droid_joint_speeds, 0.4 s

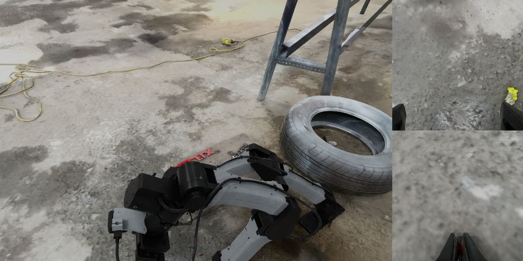R joints 53 148 111 -3 9 6, 418 286 8, 58 53 -62, 68 -73 1, 7. L joints 68 67 92 -82 -1 -2, 91 458 310, 20 53 -83, 94 -35 0, 79. Camera -250 505 916, 66 -41 -63, -53 -85 0

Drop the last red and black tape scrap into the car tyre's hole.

[0.00, 0.00, 0.00, -0.01, 0.00, 0.00, 0.97, 0.00, 0.00, 0.00, 0.00, 0.00, 0.00, 0.18]
